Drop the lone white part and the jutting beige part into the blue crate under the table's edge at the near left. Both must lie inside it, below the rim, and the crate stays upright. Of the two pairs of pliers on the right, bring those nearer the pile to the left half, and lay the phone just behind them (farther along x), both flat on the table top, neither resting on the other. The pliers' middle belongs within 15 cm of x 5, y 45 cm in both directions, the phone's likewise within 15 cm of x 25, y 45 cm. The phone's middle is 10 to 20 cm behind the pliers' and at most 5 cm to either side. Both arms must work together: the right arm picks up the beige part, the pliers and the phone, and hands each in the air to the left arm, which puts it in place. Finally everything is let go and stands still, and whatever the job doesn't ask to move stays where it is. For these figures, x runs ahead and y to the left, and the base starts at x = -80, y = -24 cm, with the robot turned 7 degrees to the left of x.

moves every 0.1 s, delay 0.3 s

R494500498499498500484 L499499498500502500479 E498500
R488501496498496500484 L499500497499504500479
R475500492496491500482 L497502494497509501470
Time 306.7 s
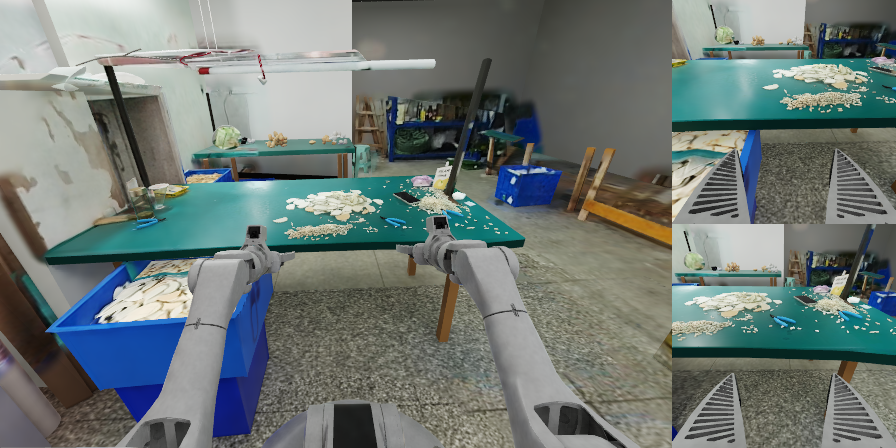C525 R563614441499543590600499501119e554593284 L447616438500545589600500500119e436594282 E500527

R465500489495488501490 L496502491496512502480
R455500485493484500495 L490499489496516503478
R446501481491480499500 L490499487496520503488
R447501481491479498500 L485500485495521504495
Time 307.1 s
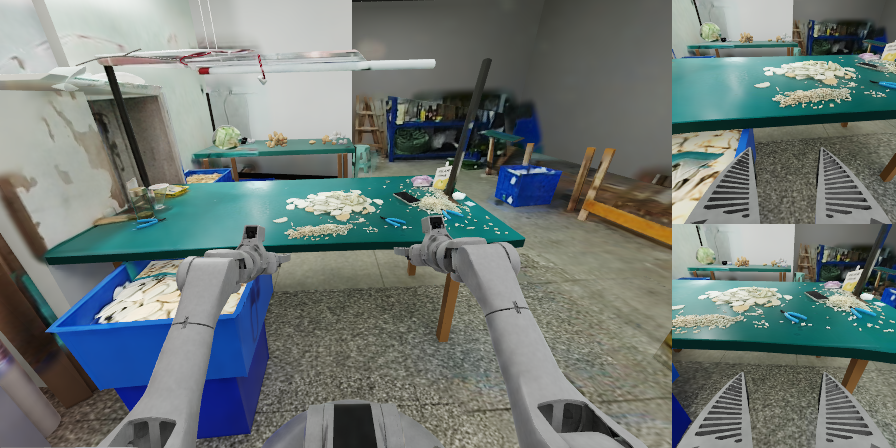C525 R554615438489548587599500512091e556592286 L447617436510548587599501488074e428591282 E500527

R449501481492479497500 L485499484494523505500
R458501484494482496500 L484497485495523505500
R467500488495486496500 L482496487495523505500
R478500492497490497500 L484496487495522504500
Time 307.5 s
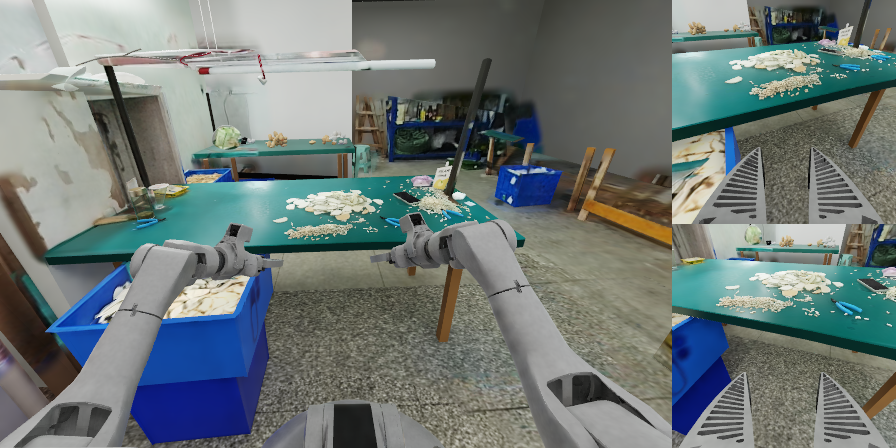C525 R528617429464560572590501544091e563589292 L446618428538556573588502453061e408577284 E500527

R485499495498493498500 L482492490496520503500
R493500497499497499500 L486492493497516503500
R497499499 L487491496499513503500
L492493498499509501500
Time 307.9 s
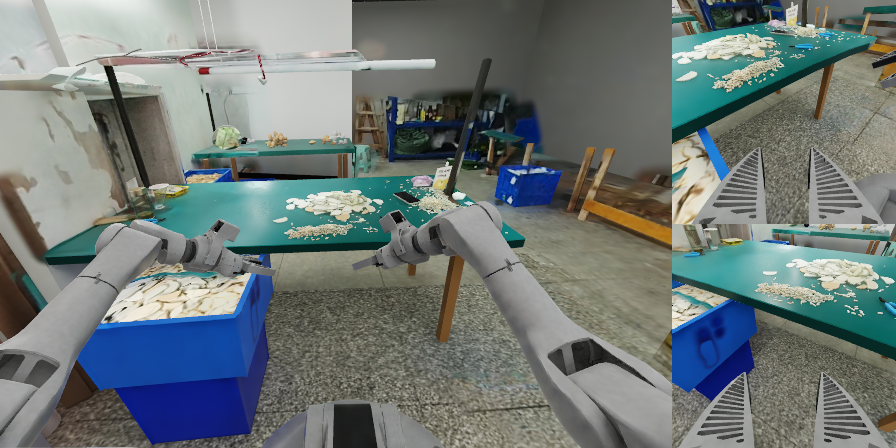C525 R520617425458564564584500555091e567586296 L444619421555563555570500429061e398563290 E500527

L494495500499506501500e498477512
L497496501e498485506
L494492504
L498497501
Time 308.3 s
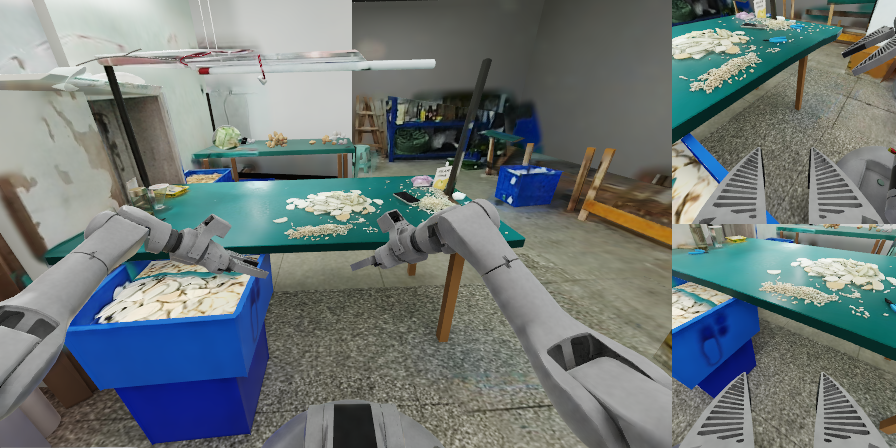C525 R520617425458564564583500555091e567585297 L441618419561566544559499419061e397553296 E500527

hold
hold
hold
B505501500
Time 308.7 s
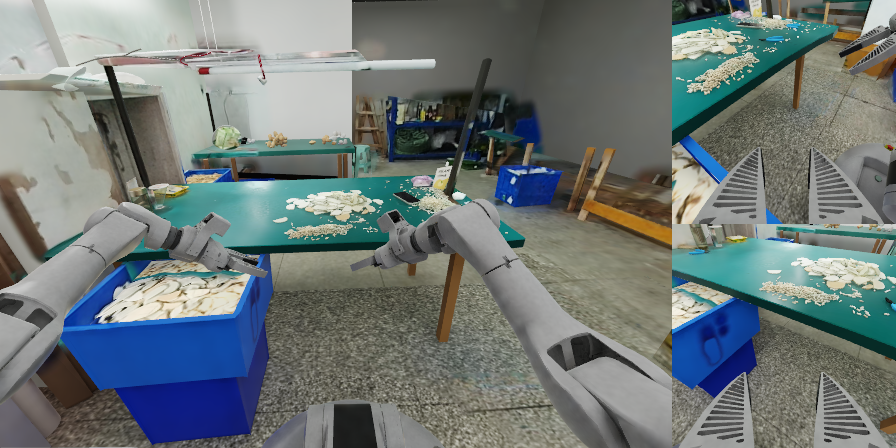C525 R519617425458564564583500555091e567585297 L440617420561566544559500419061e397551298 E500527

B510501499
B515502499
B519502500
B521503500
B521504500
B521504500
B521504500
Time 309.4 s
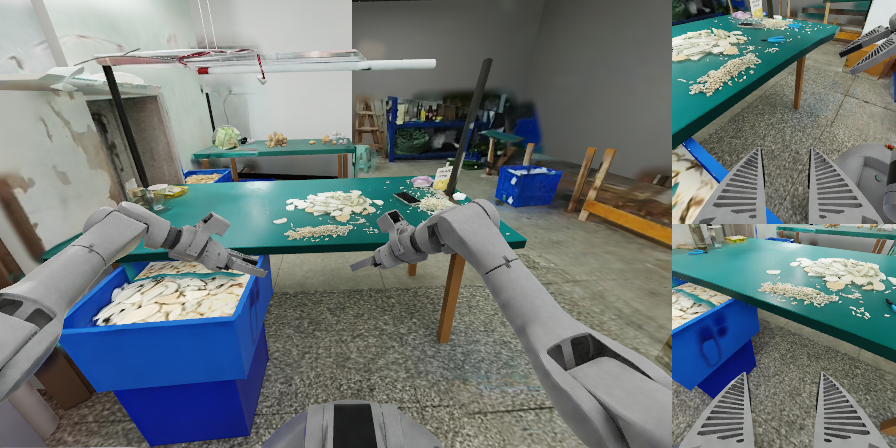C525 R519617426458564564583500556091e567585298 L440617421561566544559500419061e397551299 E500527

B521504500
B522504500
B522504499
B522504499
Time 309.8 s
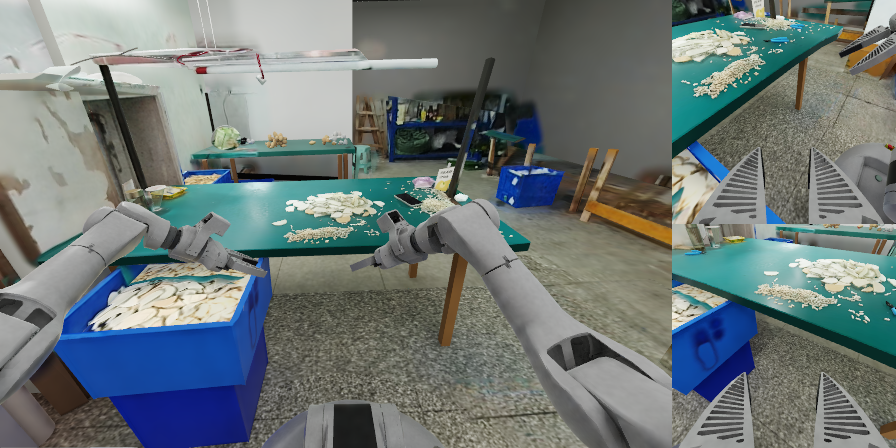C525 R519616427458564564583500555091e567584298 L440616422561566544558500419061e396550300 E500527

B522504500
B521505500
B521505500
B521505500
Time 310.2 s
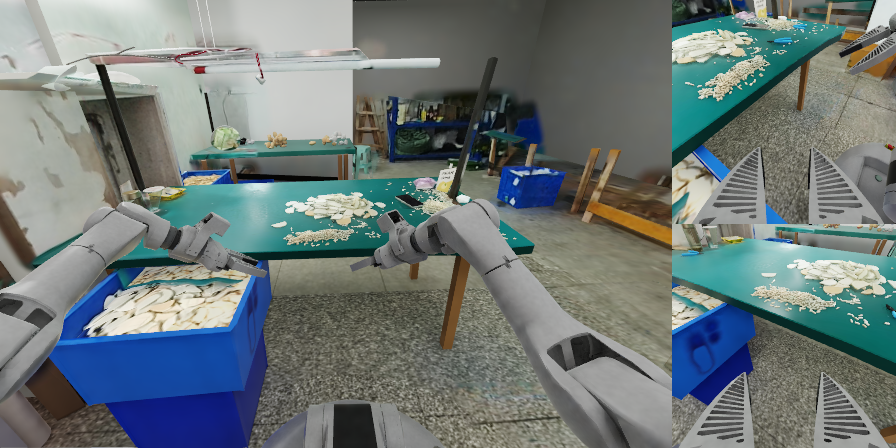C525 R518618427458564564583500555091e566586298 L439617421561566544559500419061e395551299 E500527

B521504499
B522504499
B522504500
B522504500
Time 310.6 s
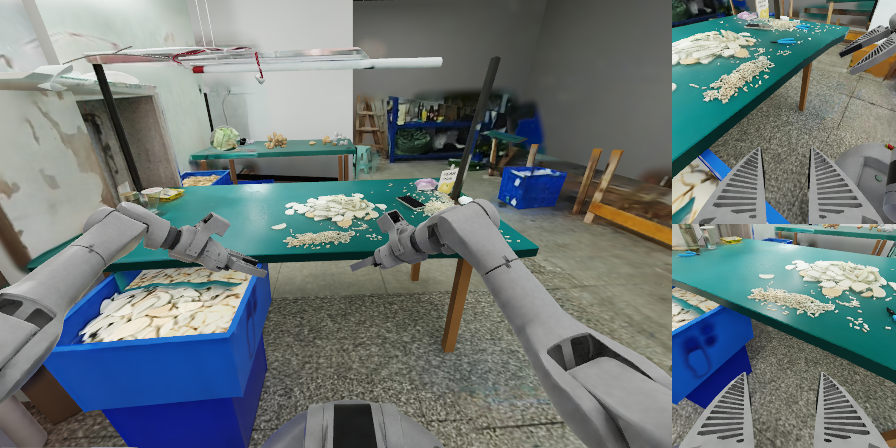C525 R520616426459564564584500554091e566584297 L440615422562566543557500418061e396549300 E500527

B522504500
B522504500
B521504499
B521505499
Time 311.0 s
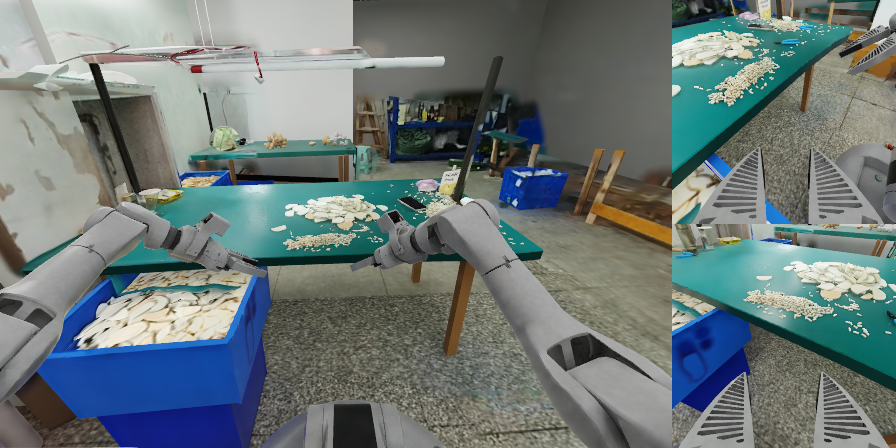C525 R522615427457564563583500556091e571583299 L443615421561566545559500419061e401549298 E500527

B521505500
B521505500
B522504499
B522504499
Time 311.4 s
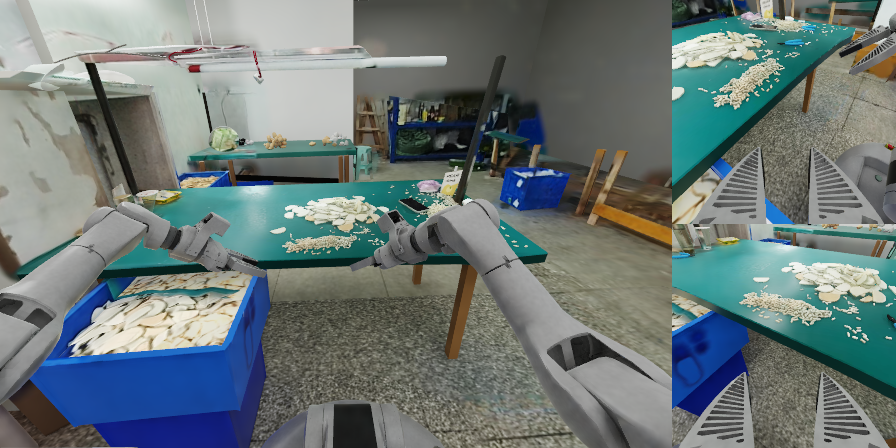C525 R518616426458564564584500555091e565584298 L439615422561566543558500418061e395549300 E500527

B522504500
B522504500
B522504499
B521504499
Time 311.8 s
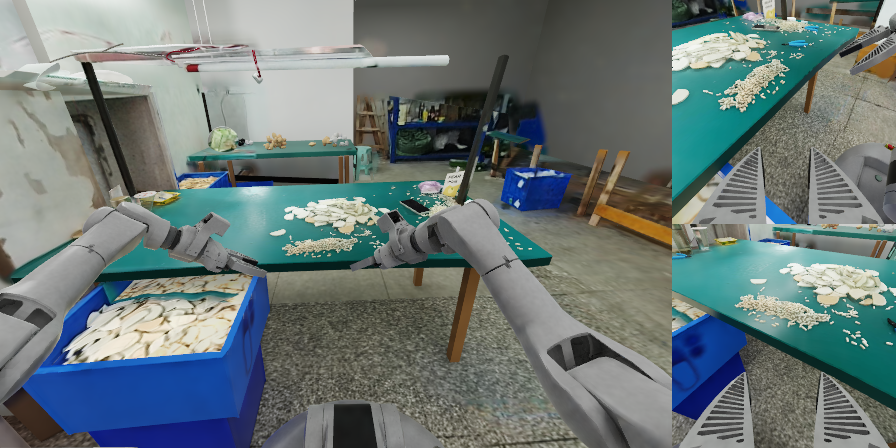C525 R519616429458564564583500555091e567585300 L440616423561566544558500419061e397550301 E500527

B521504499
B521505500
B521505500
B522505499
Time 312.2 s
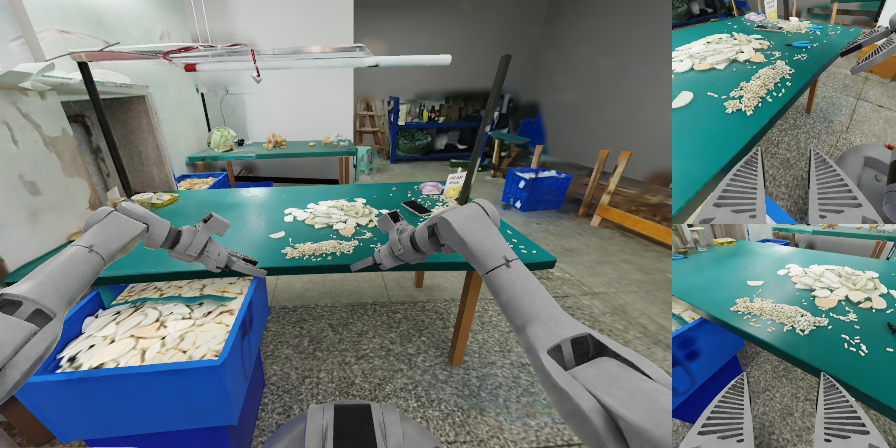C526 R518619427458564564583500555091e566588298 L439619422561566544558500419061e396553300 E500527

B522504499
B522504499
B522504500
B521504500
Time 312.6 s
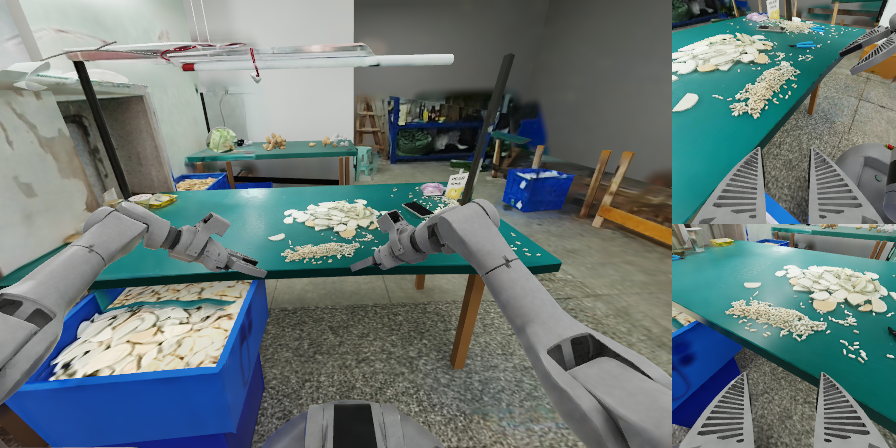C526 R520616426458564564583500555091e568585297 L441616420561566544558500419061e398550299 E500527

B521504499
B521504499
B521504500
B522505500
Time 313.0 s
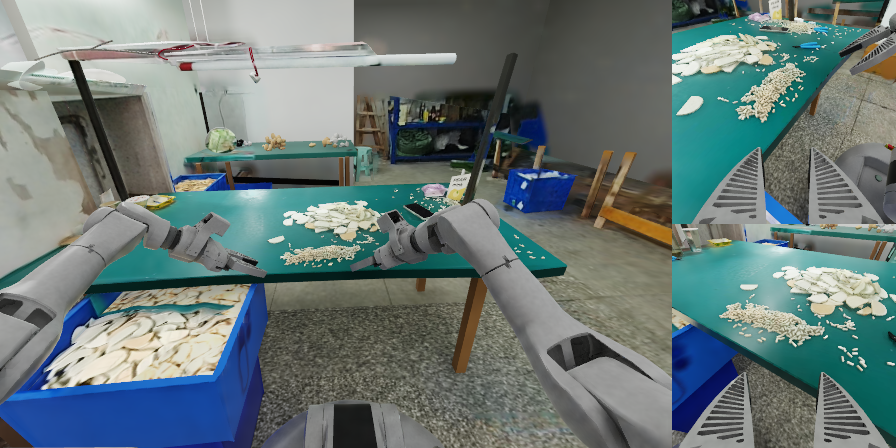C526 R516621427457564563583500556091e566589299 L437621421560566545559500420061e395555299 E500527

B522505499
B522505499
B522504499
B522504499
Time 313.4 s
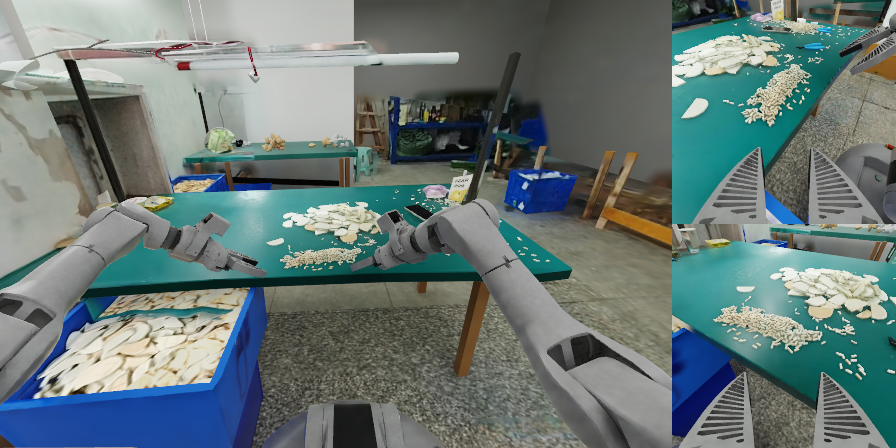C526 R520622424457564563583500556091e569590296 L440621418561566545559500419061e398556295 E500527

B521504500
B521504500
B521504499
B521504499
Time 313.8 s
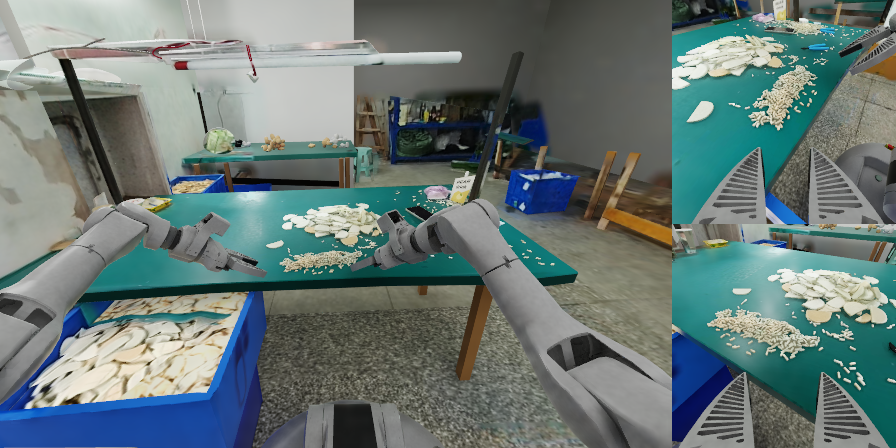C525 R514617430458564564584500555091e561585301 L435616425561566544558500419061e391550303 E500527

B522504500
B522505500
B522505499
B522505499
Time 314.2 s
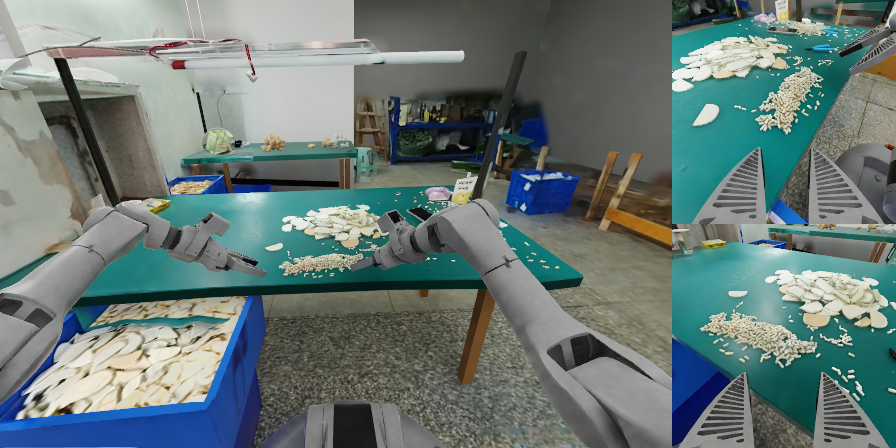C526 R517616430458564564583500556091e565585302 L438616425561566544559500419061e395550303 E500527

B521504500
B521504500
B521504499
B521504499
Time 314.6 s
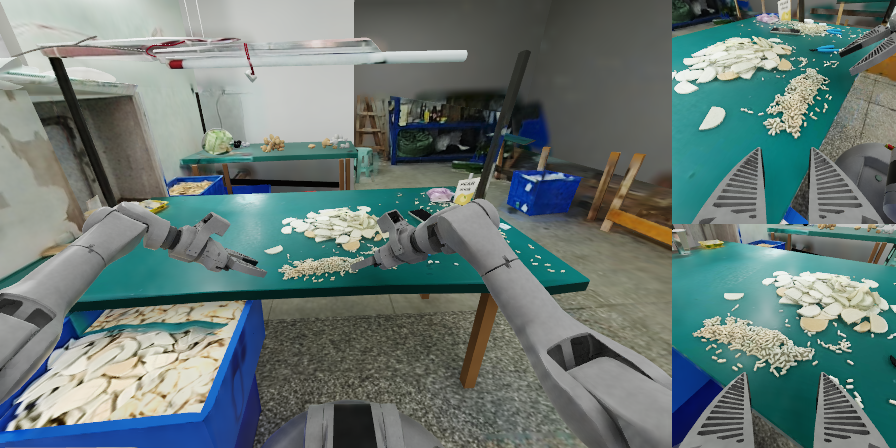C525 R519617428458564564583500556091e567585299 L440617422561566544559500419061e397551300 E500527

B522504499
B522504500
B522504500
B522505500
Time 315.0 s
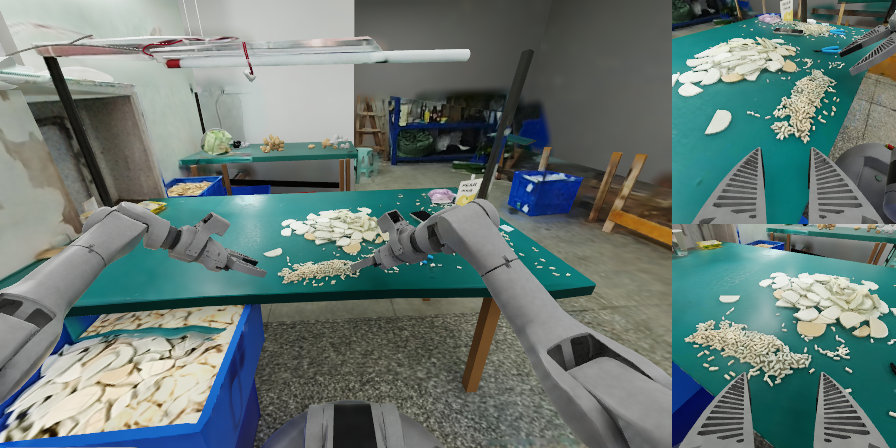C525 R519616426458564564583500555091e567585298 L440616421561566544558500419061e397550299 E500527

B521505499
B521505499
B521504499
B521504499
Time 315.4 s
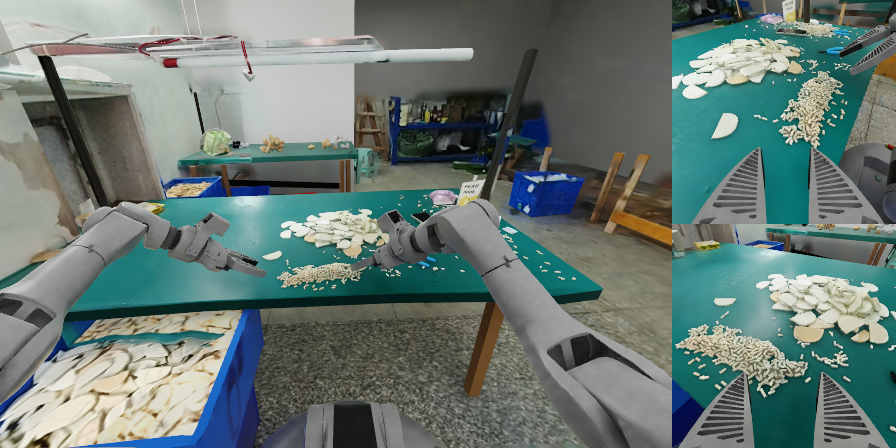C526 R519618426458564564583500556091e567587297 L440618420561566544559500419061e397552298 E500527

B522504500
B522504500
B522504500
B522504499
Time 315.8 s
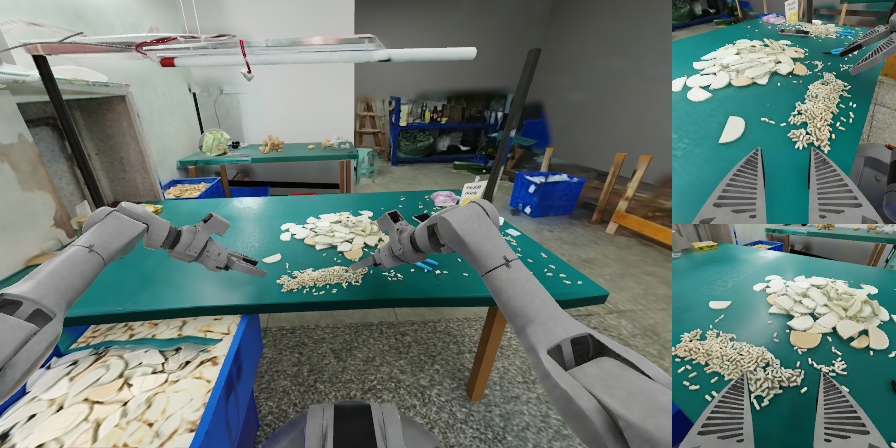C526 R515621425458564564583500556091e564589297 L436621420561566544559500419061e393555298 E500527

B521505499
B521505499
B521505499
B521504499
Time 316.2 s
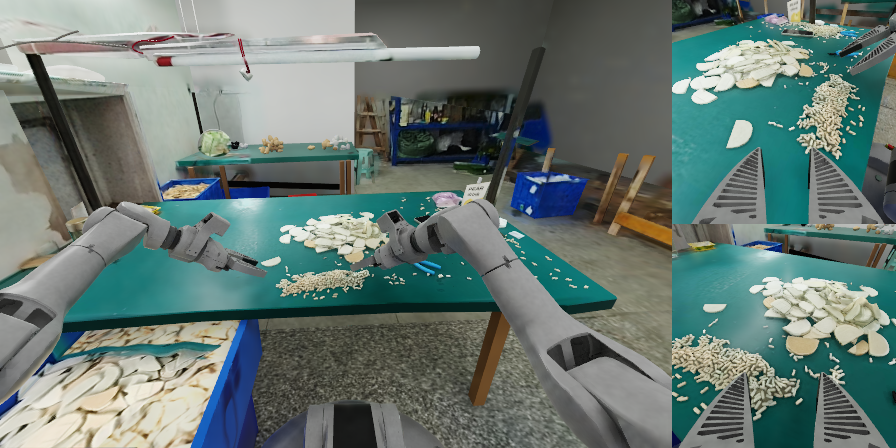C526 R521618428458564564584500554091e567586299 L442618424562566543558500418061e397552303 E500527

B522504500
B522504500
B522504499
B522504499
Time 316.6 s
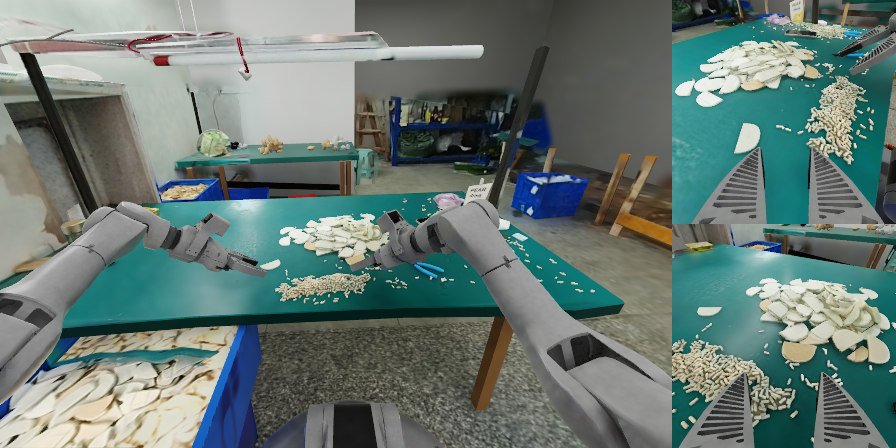C526 R519618427458564564584500555091e567587298 L440618422561566544558500419061e396552300 E500527

B522504499
B521504500
B521505500
B521505499
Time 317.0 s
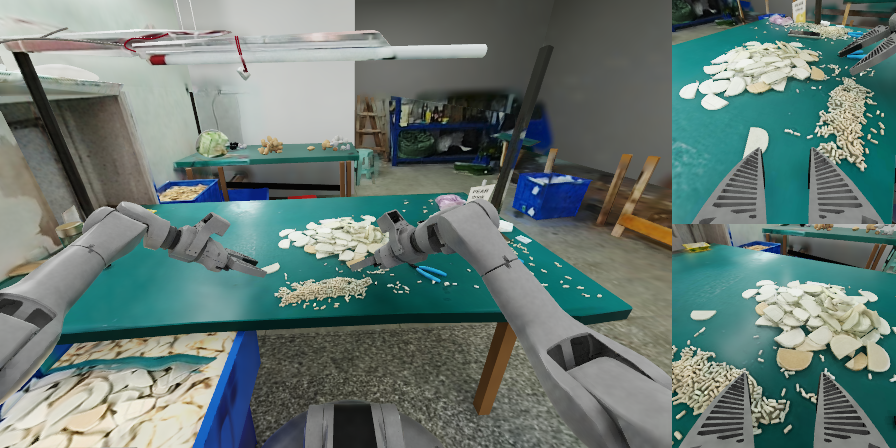C525 R517618426458564564584500555091e564586297 L438617422561566544558500418061e394552300 E500527

B521505499
B522504499
B522504500
B522504500
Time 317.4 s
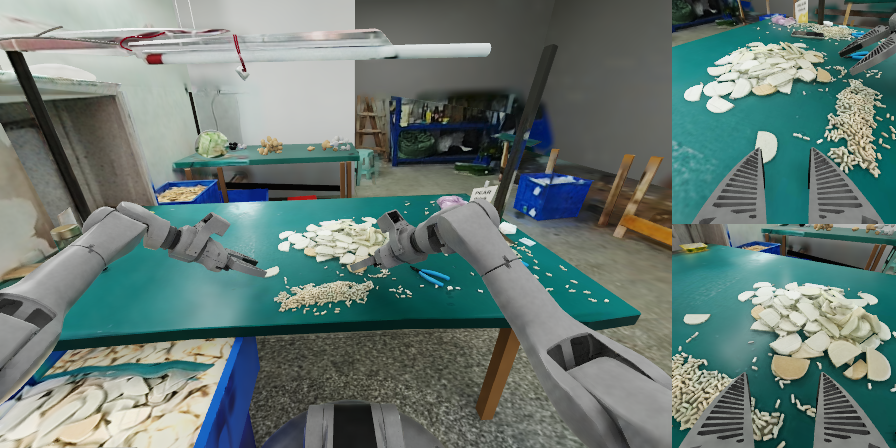C525 R518614428458564564583500555091e566582299 L439614423561566544558500419061e396548301 E500527

B522504499
B517504500
B512503500
B507503500
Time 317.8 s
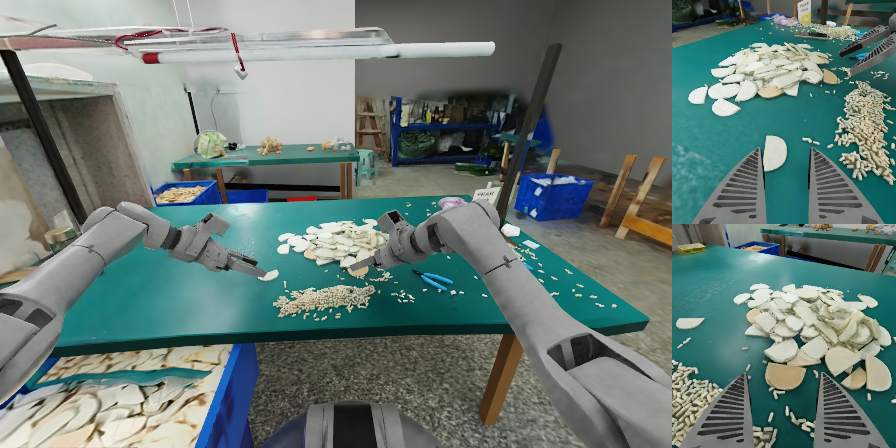C526 R519614423458564564583500556091e567582294 L440614417561566544559500419061e397548295 E500527

hold
hold
hold
hold
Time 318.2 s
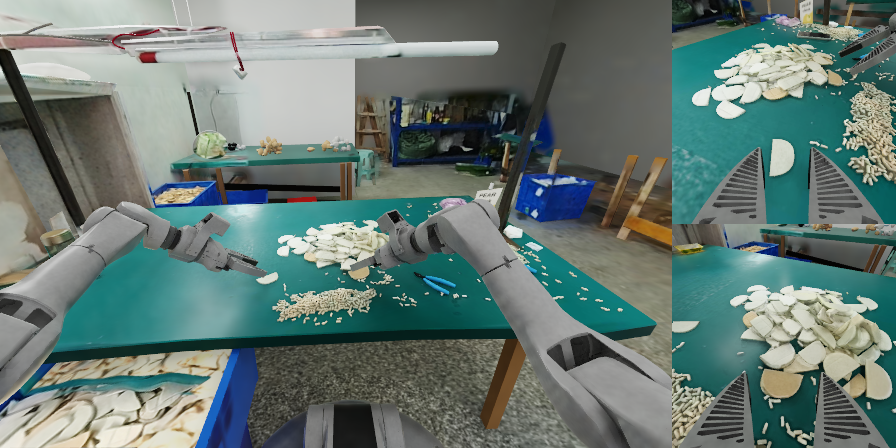C525 R516615425457564563583500556091e565583297 L437615419561566545559500419061e395549296 E500527

R499501502
R497503503500502500500
R496503504
R497504503500502500500 L501502502
R500506504500503500500 L503504503e498493502
R499506504 L504504504e498492503
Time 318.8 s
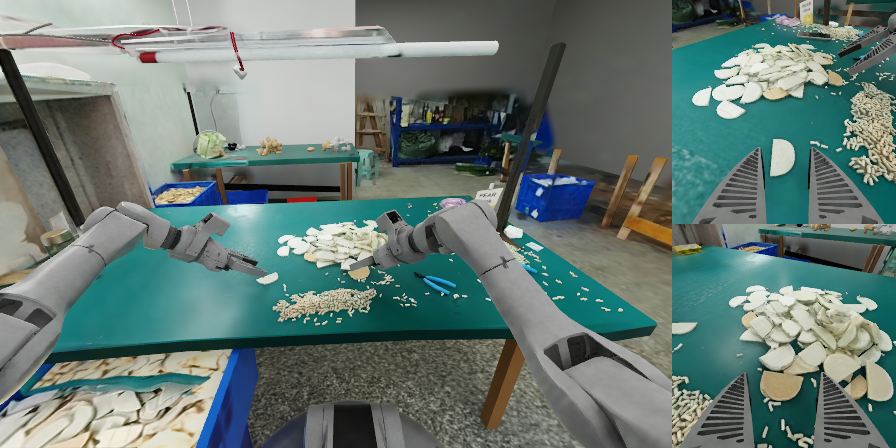C525 R515616426458564564584500555091e564584297 L437615419561566545559500419061e395548297 E500527

R499505504500503500500 L499500506
R500505505500503500500 L502501505
R499506504500503500500 L504503504
R501505505500503500500 L504503504
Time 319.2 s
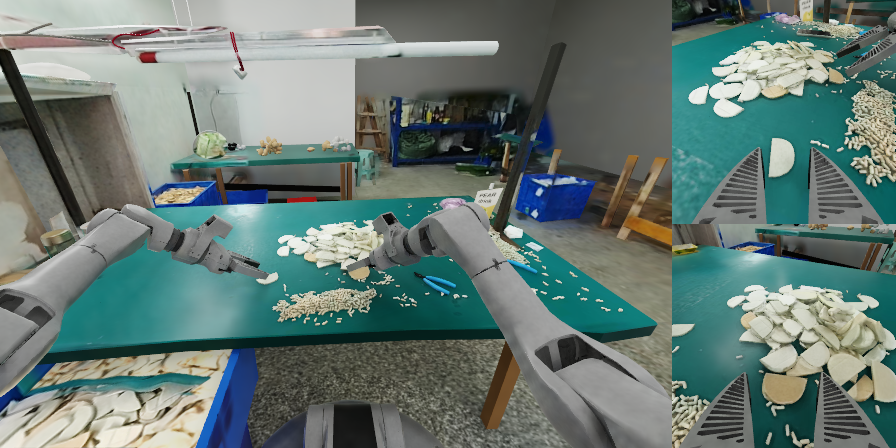C525 R514617427460564565585500553091e561584297 L438617420560566544559500419061e396547298 E500527

R500505504500503500500 L504504505
R501505505500503500500 L504504505e500494503
R500505504500503500500 L504504504e499493503
R500505504500503500500 L500500506
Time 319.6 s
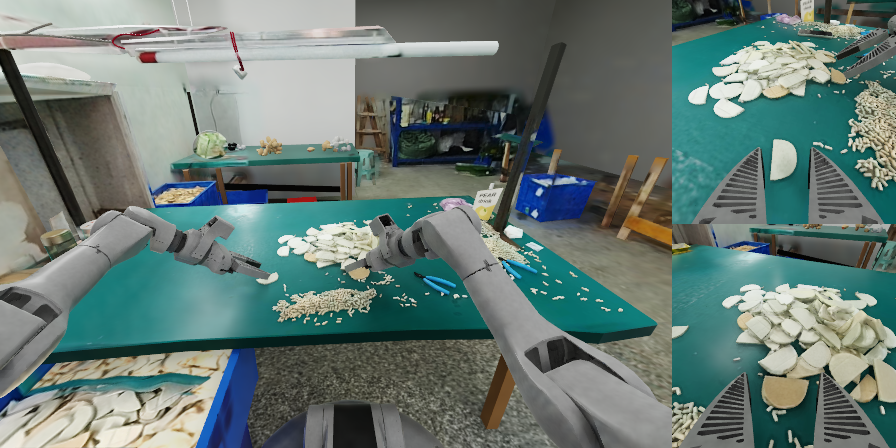C525 R513619428462564566587500550091e557584296 L440620421561566544559500419061e397547299 E500527

R500505504 L501501505501499500500
R501505504500502500500 L504502504
R502505505 L505504503
R501505505500502500500 L504505503
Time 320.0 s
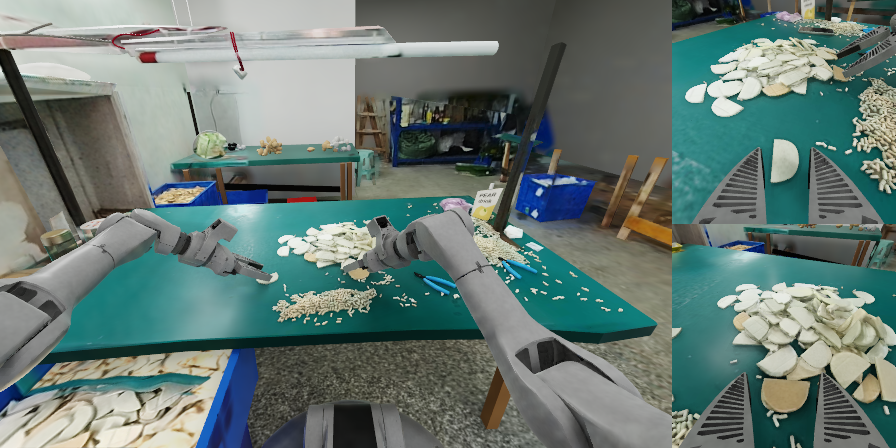C525 R511621429463565567588501548091e555584296 L440621422560566545560501420061e398546301 E500527

R502505504 L504505503
R501504504 L503505503
R502505504 L503506502e502495504
R503504503 L502504502e500495503
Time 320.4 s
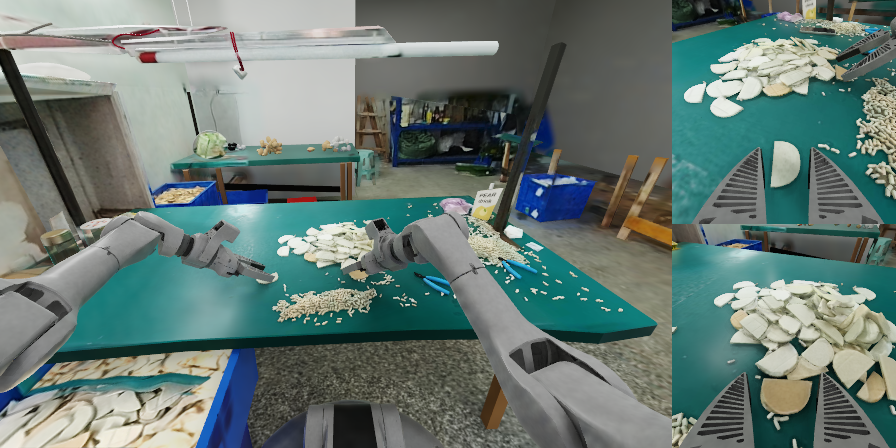C525 R511623430464565567589501546091e553584296 L442623423560566545560500420061e399546302 E500527

R503504503 L497499503
R503504502 L499500502
R503504501e505502499 L500501502
R503504501e505502498 L501501501
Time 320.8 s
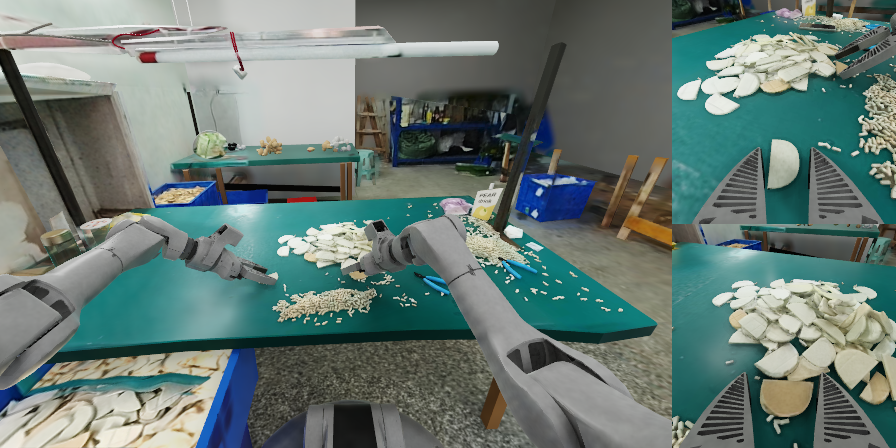C525 R511624431464565567589501546091e553584296 L442625423560566545560500420061e400545303 E500527

R502505500 L501501501
R501504500 L501502501
R500504500 L501503501
R500505499 L501503501
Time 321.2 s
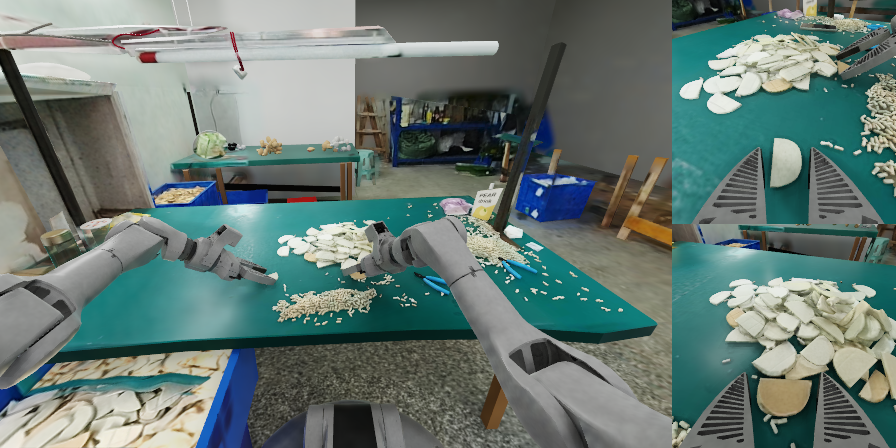C525 R511625431465565568589500545091e554584296 L442626424560566545560500420061e400545303 E500527

R500500500 L500500500
R500500500
hold
hold
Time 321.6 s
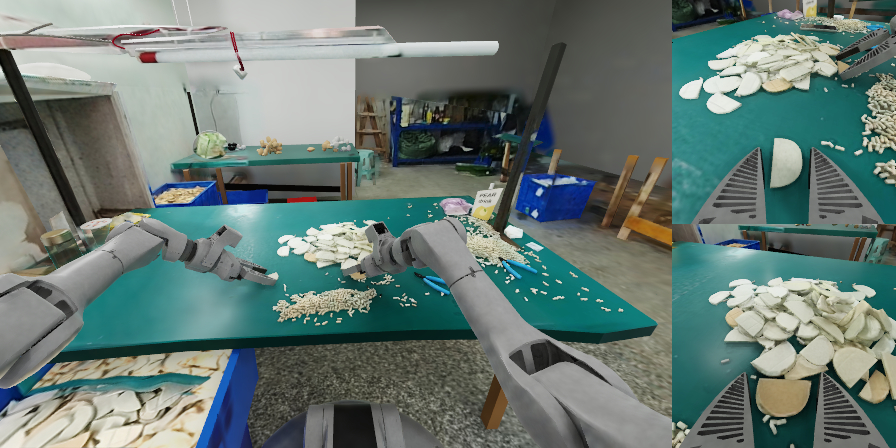C525 R511626431465565568589500545091e554584296 L442626424560566545560501420062e400546303 E500527

hold
R501501499500501500500
R502502499
R501502498500501500495 L500500500500500500495
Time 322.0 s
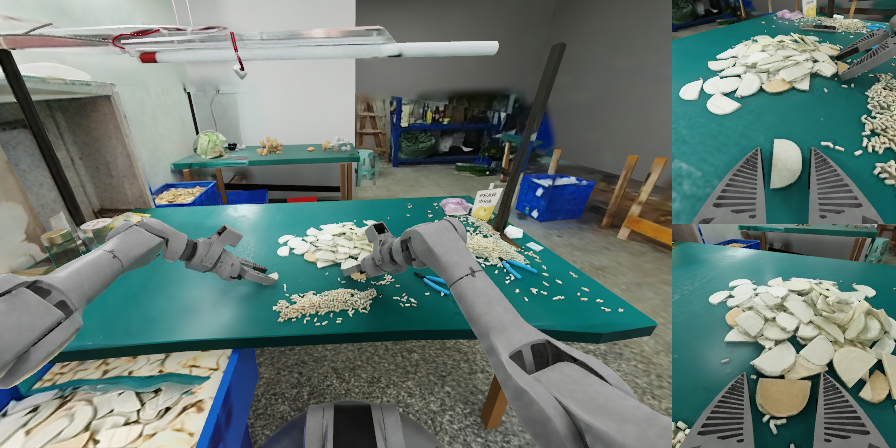C525 R512626431465565568589500545091e554584296 L442626424560566545560501420062e400546303 E500527

R501502499500501500495 L500500500500500500495
R501502499500501500493 L500500500500500500493
R502501500500501500493 L500500500500500500493
R502501500500501500493 L500500500500500500493
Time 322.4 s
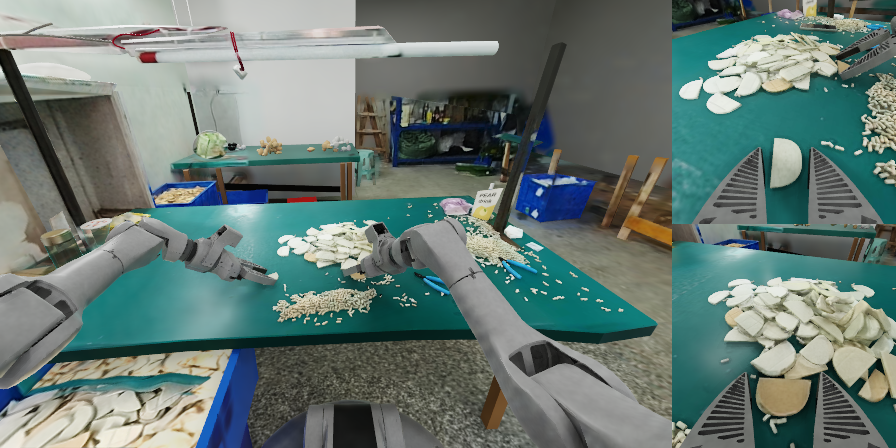C525 R511626431466564568589500545087e554584295 L442626424560566545560501420057e400546303 E500527

R503500500500501500493 L500500500500500500493
R502501500500501500493 L500500501500500500493
R502500501500500500493 L500500501500500500493
R501500500500500500493 L499500501500500500493
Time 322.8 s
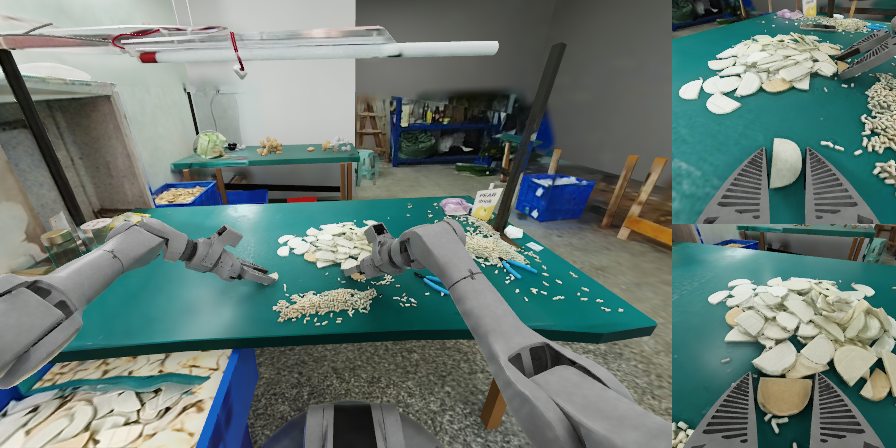C525 R511626431466564568590500544076e553584295 L442626424560566545560501420046e400545303 E500527

R500500500500500500493 L500500500500500500493
R500499501500500500493 L500500500500500500493
R500499501500500500495 L500500500500500500493
R500500500500500500495 L500500500500500500495
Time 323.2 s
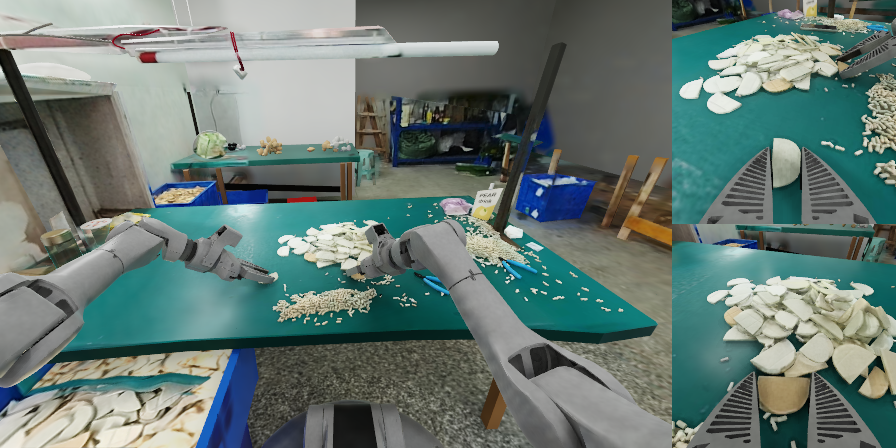C525 R512626431466565568590500544069e553584295 L442626424560566545560500420036e400545303 E500527

R500499500500500500507 L500500500500500500495
L500500500500500500507
hold
hold
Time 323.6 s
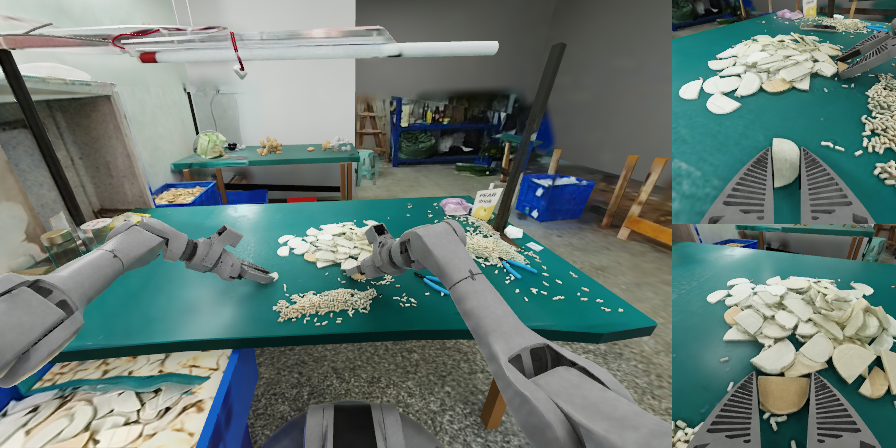C525 R512626431466565568590500544068e553584295 L442626424560566545560500420035e400545303 E500527

hold
R500498500 L499495499
R500496500 L498489499
R501491499 L496480496
R501487498 L495473493500498499500
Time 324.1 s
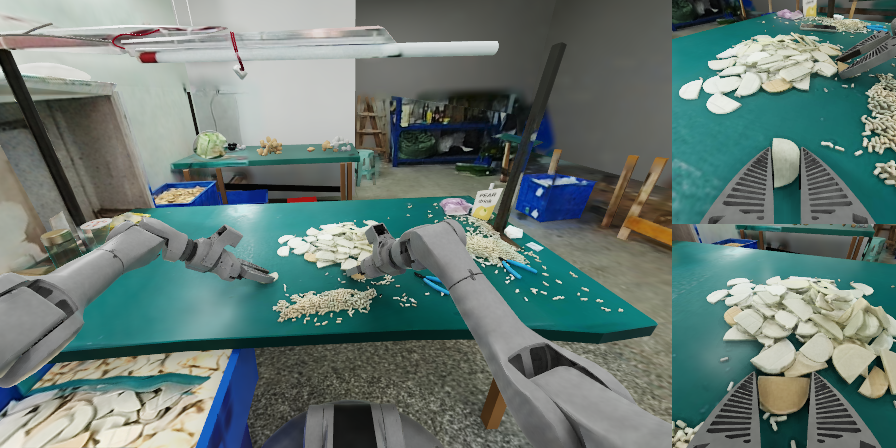C525 R512626431466565568590500544068e553584295 L442625423560566545560500420035e399545302 E500527

R500483497 L490475482499494498500
R500480496 L484482472499492498500
R498478493502498500500 L478499458497489498500
R496478490503496500500 L475509450496486497500
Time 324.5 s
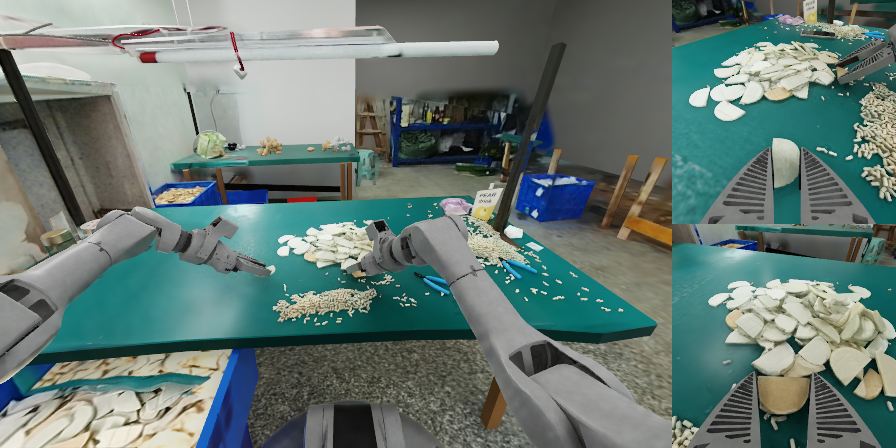C525 R512622430467565568590500544068e554584296 L440615421559564548563500422035e393544295 E500527

R492482485504494500500 L475519442495485497500
R487485480504492499500 L476524439495486498500
R483487476505491499500 L478528437494487498500
R481487474507490499500 L480528437493487497500
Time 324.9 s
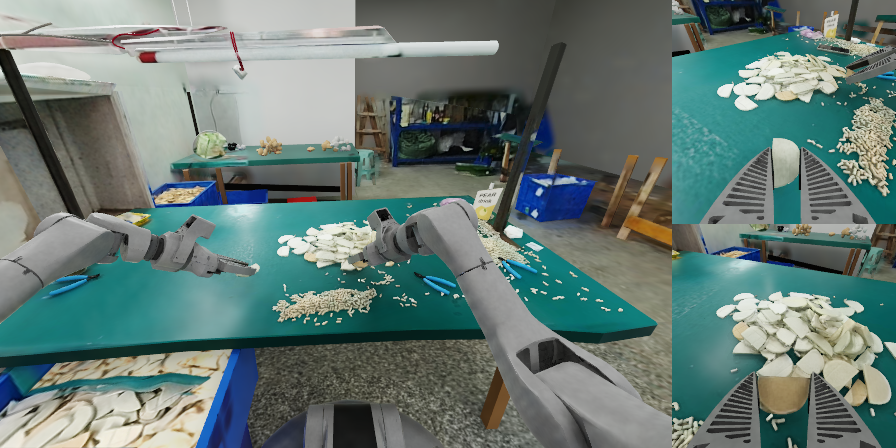C525 R512611428464561570588498547068e557585295 L430609407552561560577496437035e382545272 E500527

R479488474507488500500 L481528434492487496500
R479489474507488500500 L482528430492486496500
R480489475508488499500 L481525428493485495500
R478490474508488499500e527506484 L480519427494485494500
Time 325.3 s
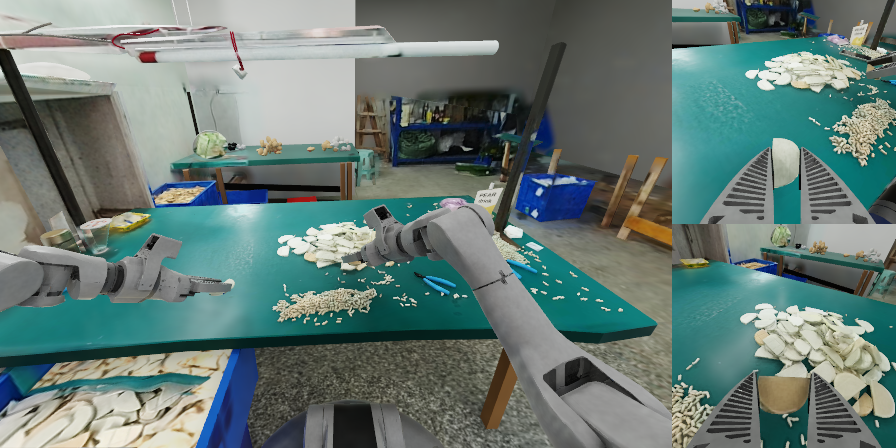C525 R506604419455555571581492558068e564588290 L418611387541560568589491454035e378546245 E500527

R478492476507488500500 L479515429495485494500
R481492478507488500500 L479512432495484494500
R478493477507488500500 L483517443496487495500
R477494477507488500500 L487522453497490496500
